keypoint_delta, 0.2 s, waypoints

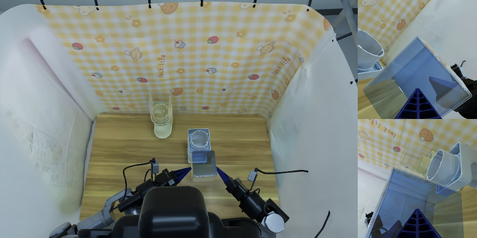R 153 1015 200, -61 5 79, 35 91 21, 0. L 34 1014 198, 85 -7 52, 30 -74 -60, 0. Camera 1283, -1 92 39, 100 1 0

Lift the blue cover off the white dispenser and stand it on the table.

R494528494493508494494507494 L502525493503515498501514498
